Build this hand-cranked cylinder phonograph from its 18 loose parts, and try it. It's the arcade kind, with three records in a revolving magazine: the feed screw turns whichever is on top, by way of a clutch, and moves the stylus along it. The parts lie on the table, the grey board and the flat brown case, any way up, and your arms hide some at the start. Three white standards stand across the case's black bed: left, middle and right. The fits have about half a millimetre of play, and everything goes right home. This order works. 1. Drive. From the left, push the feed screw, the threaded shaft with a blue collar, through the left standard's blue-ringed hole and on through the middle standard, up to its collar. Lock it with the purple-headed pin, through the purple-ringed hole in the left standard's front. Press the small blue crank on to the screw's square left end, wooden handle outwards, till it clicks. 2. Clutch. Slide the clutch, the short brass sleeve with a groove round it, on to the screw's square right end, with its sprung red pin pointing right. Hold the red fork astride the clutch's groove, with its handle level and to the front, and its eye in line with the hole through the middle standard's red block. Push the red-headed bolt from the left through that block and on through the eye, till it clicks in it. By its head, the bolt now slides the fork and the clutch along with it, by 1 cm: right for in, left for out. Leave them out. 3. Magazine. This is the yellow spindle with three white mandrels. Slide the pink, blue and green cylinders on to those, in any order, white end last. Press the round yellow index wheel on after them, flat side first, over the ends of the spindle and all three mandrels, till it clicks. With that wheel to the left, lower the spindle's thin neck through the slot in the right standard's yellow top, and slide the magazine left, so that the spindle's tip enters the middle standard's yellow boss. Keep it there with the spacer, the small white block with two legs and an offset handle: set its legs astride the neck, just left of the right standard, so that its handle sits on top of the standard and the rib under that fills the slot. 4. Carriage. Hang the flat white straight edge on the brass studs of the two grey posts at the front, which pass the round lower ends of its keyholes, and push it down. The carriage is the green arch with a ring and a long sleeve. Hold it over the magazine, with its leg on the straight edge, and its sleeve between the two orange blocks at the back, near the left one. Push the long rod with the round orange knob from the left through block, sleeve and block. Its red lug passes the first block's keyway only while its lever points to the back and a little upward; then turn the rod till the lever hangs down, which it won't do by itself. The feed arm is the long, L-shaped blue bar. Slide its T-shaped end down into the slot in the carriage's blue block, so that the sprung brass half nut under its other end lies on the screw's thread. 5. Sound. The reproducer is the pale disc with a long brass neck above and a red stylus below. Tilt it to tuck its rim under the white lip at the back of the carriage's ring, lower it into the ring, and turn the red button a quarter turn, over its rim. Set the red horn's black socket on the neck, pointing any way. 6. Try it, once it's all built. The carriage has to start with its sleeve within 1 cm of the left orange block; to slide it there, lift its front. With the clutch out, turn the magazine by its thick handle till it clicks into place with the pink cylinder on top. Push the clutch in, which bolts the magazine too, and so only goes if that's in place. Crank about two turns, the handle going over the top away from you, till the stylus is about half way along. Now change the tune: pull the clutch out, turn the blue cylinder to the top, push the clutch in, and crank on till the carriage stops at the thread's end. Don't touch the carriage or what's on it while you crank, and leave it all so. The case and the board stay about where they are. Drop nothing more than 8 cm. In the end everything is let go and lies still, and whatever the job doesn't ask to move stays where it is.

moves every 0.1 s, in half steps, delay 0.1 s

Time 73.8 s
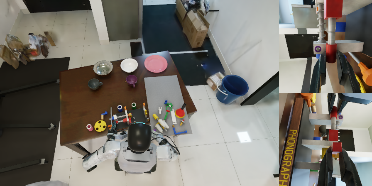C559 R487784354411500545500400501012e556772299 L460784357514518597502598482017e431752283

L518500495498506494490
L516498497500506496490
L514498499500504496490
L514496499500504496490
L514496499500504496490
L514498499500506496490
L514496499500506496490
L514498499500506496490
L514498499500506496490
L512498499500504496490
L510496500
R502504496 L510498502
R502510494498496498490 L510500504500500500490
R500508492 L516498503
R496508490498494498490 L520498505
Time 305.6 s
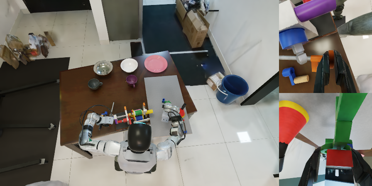C559 R556781387515586548404501527050e564748327 L448792353550586495482504402009e425740310

R385442475500474504490e491478518 L441486521528560535492e503470532
R383444475500472504490e501450522 L439484519526560535492e503466530
R383456471498472502490 L441484519526558535492
R376472466494472502490 L445488519524558533492
R378476465494474502490 L441484521526560535492
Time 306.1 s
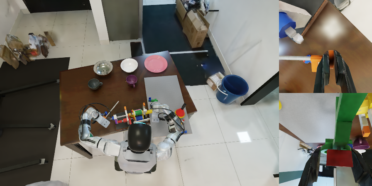C559 R531767383503585553400500506050e560742332 L437788357525597496438513423009e426735317

R382474469494474500490 L441482523526560535492
R384480469494474500490 L443482521526558533492
R389482473494476500490 L443478521526558533492
R405494478496482500490 L449478520523552531492
R417502484496484502490e449470514 L455478520521546529492
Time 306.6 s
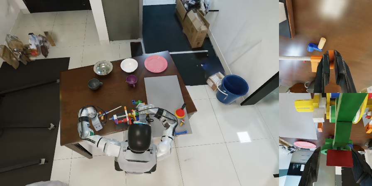C559 R503761376491586551401500483050e549733339 L426785362503599510409507460009e426732320

R454520492498492502490e476480505 L491484520515530519492
R482536499 L517490517507514514492e498486498
R494532500 L527492515504504502492e500486502
R498512506 L518496507
R498500504 L504498502
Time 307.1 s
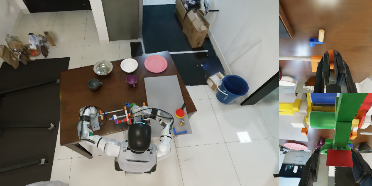C559 R495766374489586549403500477050e543731341 L425783365495598518403499477009e426730319

R498498504 L500494504
R498498504 L500494504
R498498504 L500494504
L500496502
L500496502
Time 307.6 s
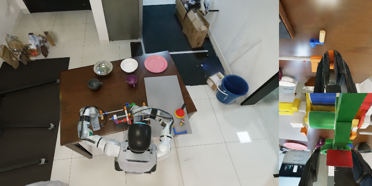C559 R495766374488586550403500477050e543731341 L425783365495598518403499477009e426730319

hold
hold
hold
hold
R500510500
R502520500
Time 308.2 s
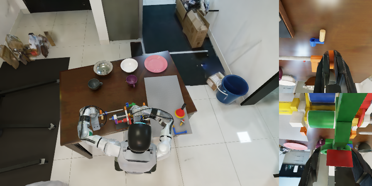C559 R495766374488586549403499478050e543731341 L425783365495598518403500476009e426730319

R502526500
R502524500e504490500
R502520500e504484500
R502520498
R500516494
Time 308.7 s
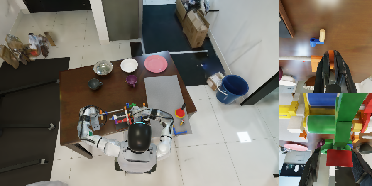C559 R495770375488586550402499478050e544731341 L425783365495598518403500476009e426730319

R500512498
R500516498
R502516498e500492500
R502510500e500488500
R504504498
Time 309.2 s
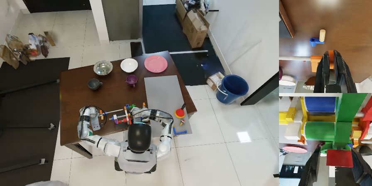C559 R495773375488586550402499478050e544732340 L425783365495598518403500476009e426730319

R502504496
hold
hold
hold
hold
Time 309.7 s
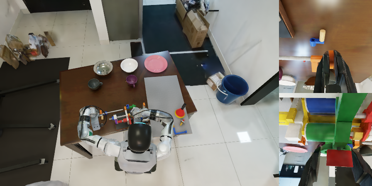C559 R495774374488586550402499478050e544731341 L425783365495598518403500476009e426730319

hold
hold
hold
R500498502500500500508 L506500504
L510500506
L516500507502502498492
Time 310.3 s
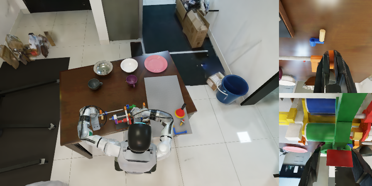C559 R495774374488586550402499478050e544730341 L425783366495598518403499476009e426730319

L514504505
L510504504
L506504502
L504504500
L504504500
L504504500
hold
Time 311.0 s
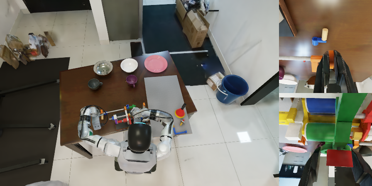C559 R495774374488586550403499478050e544730341 L427783366495598519403500477009e426730319

L502502500
L504502500
L510500502
L518500503
L520500503
L522500507
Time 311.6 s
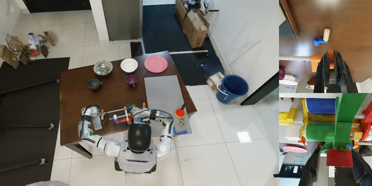C559 R495774374488586550403499478050e544730341 L429783367495598519403500477009e426731319

L522500505
L524500505
L522498505
L524498505
L524498505
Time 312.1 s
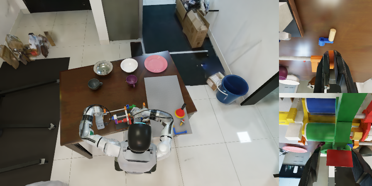C559 R495774374488586550403499478050e544730341 L433783368495598519403500477009e427732320

L524498505498500498492
L524500505
L522500505
L522500505
L522498507
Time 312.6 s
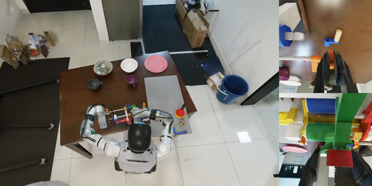C559 R495774374488586550403499477050e544730341 L437783369496598518403500476009e428732322

L524498507
L524498507
L526498507
L526500507
L526500507
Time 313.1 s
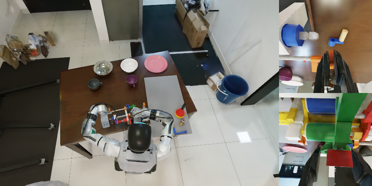C559 R495774374488586550403499478050e544730341 L442783370495598518403500476009e429733323

L526500507
L528500505
L526498505
L526498505
L526498507
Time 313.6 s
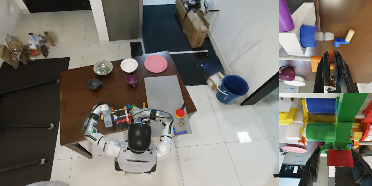C559 R495774374488586550403499478050e544730341 L446783371495598518403500476009e430735325

L526498507
L526500507
L524500505
L526498505e504492510
L526498507e506490510
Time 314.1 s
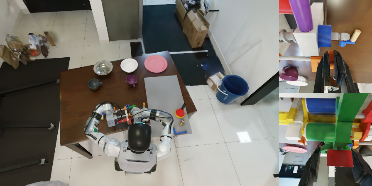C559 R495774374488586550403499478050e544730341 L451783372495598518403500476009e432735327

L526500505
L526500505
L530500507
L536500506502504494492
L526500507
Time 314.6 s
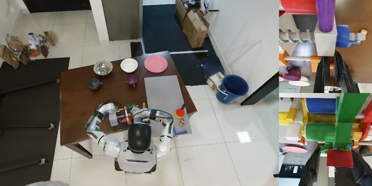C559 R495774374488586550403499478050e544730341 L455783373495598518403500476009e433735329

L526500507
L528498507e511490514
L526498505e509488514
L526500505
L526500505
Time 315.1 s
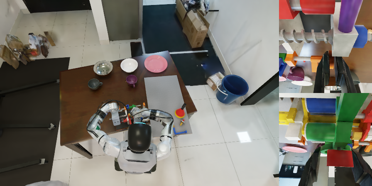C559 R495774374488586549403499477050e544730341 L459783374495598519403500476009e435734331

L528500507
L528498507
L526498507
L518498503e508488510
L518498503e506484510
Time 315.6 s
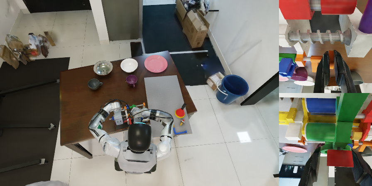C559 R495774374488586550403499478050e544730341 L464783375495598519403500477009e437735333

L520498503
L518500503
L518498503
L522498503500504494492
L524496503500504492492
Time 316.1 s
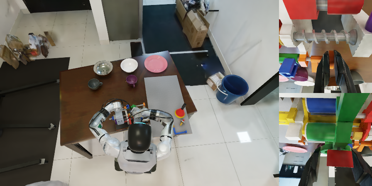C559 R495774374488586550402499478050e544730341 L465783376494598518403499476009e438733334

L526496503500506492492
L526496503502506492492
L524496503502506492492
L522496503502506494492
L520496501502506494492
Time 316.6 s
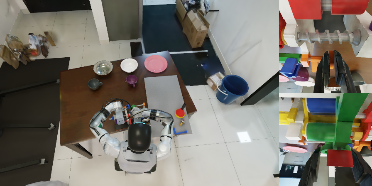C559 R495774374488586550403499478050e544730341 L466783376496598518403500476009e439733334

L518496501502504496492
L516496501502504496492
L516496501502504496492e502490504
L514496501502504496492e502490504
L512498499
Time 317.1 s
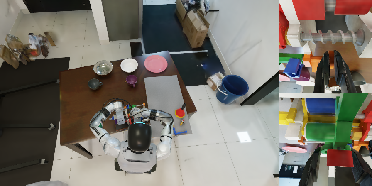C559 R495774374488586549403499477050e544730341 L467783376496598519403500477009e439733335

L510498500
L510498500
L506498500496502496492
L504498500492502496492
L502496500486502495492
L502496500482502495492
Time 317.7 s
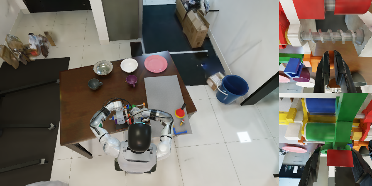C559 R495774374488586549403499477050e544730341 L467783376497599516403500477009e440732336

L502496500480500495492
L500496500482500495492
L500498500486498495492
L502498500488498495492
L502498500492498496492
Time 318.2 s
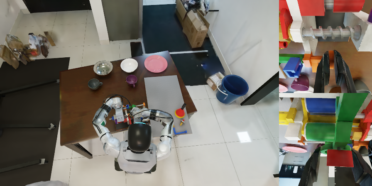C559 R495774374488586550403499478050e544730341 L467782376500600503403501478009e444731339

Le504486504
Le500488502
hold
hold
hold
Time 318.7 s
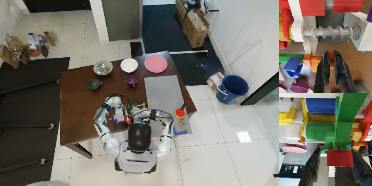C559 R495774374488586549403499477050e544730341 L467782376500600501403501478009e445729340

L500498500500500500492
L500498500500500500517
L500498500500500500517
L498498500500500500512
L488500503
L486502503500498506500
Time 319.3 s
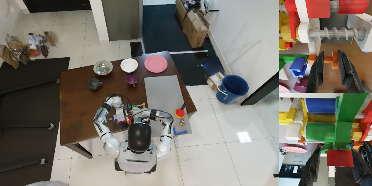C559 R495774374488586549403499477050e544730341 L469782375503600501402503479024e445729340

L486502503500496506500
L490502500
L492500500
L492500500
L496500500
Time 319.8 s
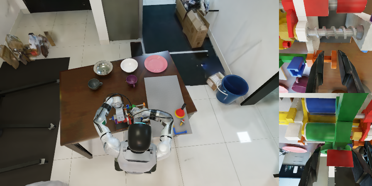C559 R495774374488586549403499477050e544730341 L468782376502600501402502478024e445729340

hold
hold
hold
R500500500500500500517
R502500500500500500517
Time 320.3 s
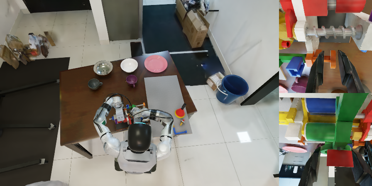C559 R495774374488586549403499478053e544730341 L468782376501600501402502478024e445729340

R500500500500500500510
hold
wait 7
L500482500
L498462498
L488446495499488488538
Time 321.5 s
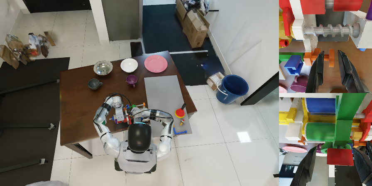C559 R495774374488586550403499478066e544730341 L467780376500600501403500477024e444728339

L476442493501478480538
L464456494501462470523
L462476492500452462505e448480456
R502484494e504478500 L462490494502444458500e450486452
R503466488e506466500 L464494496502442458500
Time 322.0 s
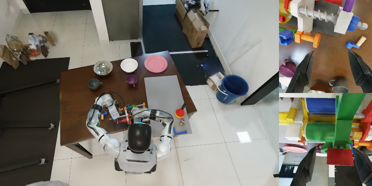C559 R495773374488586550402499478066e545730340 L457771375514599505413514453061e436723333

R525454477494508502464 L468502495502442456500
R543454468490516504464 L470498499504440456500
R574464465484534509478 L472496503506440456500
R592476460481544513495e577474467 L474496505506440458500
R608494457477552515500e586476454 L474498507506440458500
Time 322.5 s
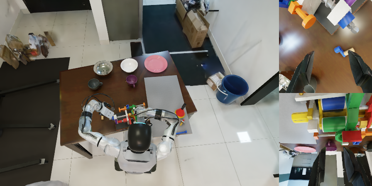C559 R506764370492588548400495493031e553724337 L446773373536592517450534420061e427722322

R612508455475554515500 L472500507506438458500
R608520453473552515500 L474502509508438458500
R608524455475554515500 L474504509508436458500
R606526457477552515500 L476508509506436458500
R606530459477552515500e550492420 L474512507504436458500
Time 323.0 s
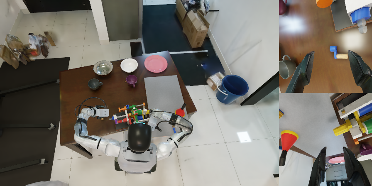C559 R533765362501594534408487538030e571721324 L440775373547579540503544410061e423722313

R604534459477550517500e541492422 L474514507504436460500
R606542457475550517500 L472518505504436462500
R606552459475552517500 L474522505504436462500
R604552461475552515500 L474524503504434462500
R604556463477550515500 L478528503502434460500
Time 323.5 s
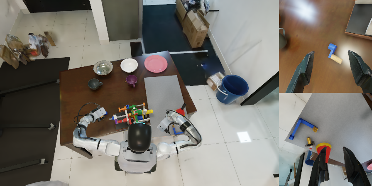C559 R557773354501598519433487573030e580721307 L435780374543564564555538425061e422723309

R604558463477550517500 L482534501502434460500
R604562463479550515500 L484538501502436460500
R600564463479550515500 L484540501500436462500
R591560468483544513500 L486544499500436462500
R579554470485540513500 L488544499500436462500e503554484
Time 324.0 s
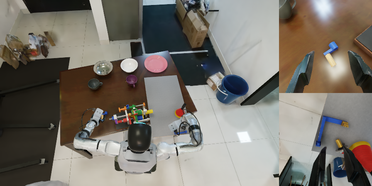C559 R580785348495600504465495594030e581723304 L432787375525553581591517462061e422729307

R561544475488532509500 L490542498500442466500e505556484
R547538480490524506500 L492534502503448472500
R529524485494514502500 L498528506503460480500
R517512487496508502500 L502530498501468484500
R509504488 L498520496500482492500
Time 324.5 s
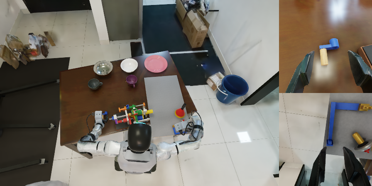C559 R589793345490600499481499598030e580728308 L433796375504549587600495498061e424740305

R507506488 L492508496500490498500
R505506486 L492504496
R505506486 L496504496
R504504490 L496502496
R504502494 L496502496
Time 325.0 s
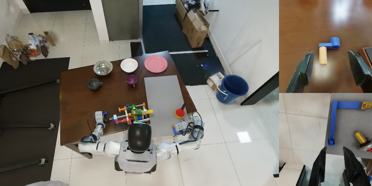C559 R590793344490599498483500598030e580728308 L433798375500549587600493503061e424742305

R502500496 L498502496
L498502496
hold
hold
hold
